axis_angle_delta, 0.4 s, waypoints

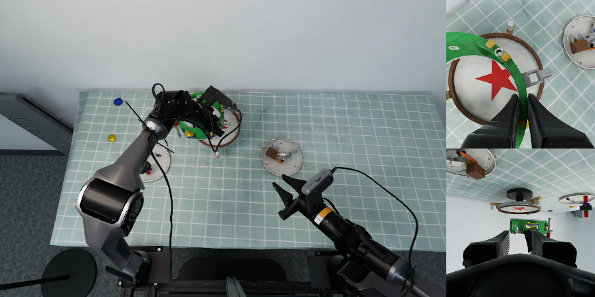R 221 -109 174, 70 59 -40, -65 76 0, 30. L 407 84 164, 24 -38 -89, -71 -70 11, 10. Camera 36 50 851, 39 1 -92, 2 -100 0

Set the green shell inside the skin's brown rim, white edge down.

right rotation: -0.70 -0.62 0.36 0.1; gripper: 3.0
left position: -0.5 -4.1 1.5; rotation: -0.37 -0.92 0.09 3.3; gripper: 0.0
